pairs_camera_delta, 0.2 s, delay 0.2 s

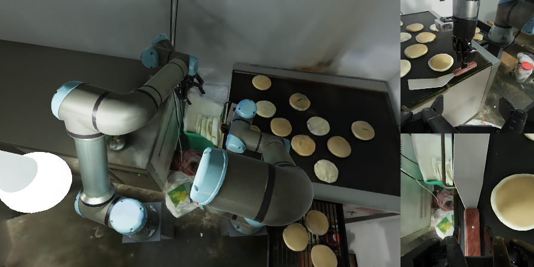R 162 10 1088, -4 33 94, 97 22 -4, 42. L -15 -168 1042, 53 78 35, -71 63 -33, 87. Camera 1178, 0 -47 -88

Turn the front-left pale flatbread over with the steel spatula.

R: position x=+13 y=-15 z=+27 rotation rx=-2.8 ry=-11.7 rz=+2.7 grip=-1 | L: position x=+0 y=+0 z=+0 grip=+1
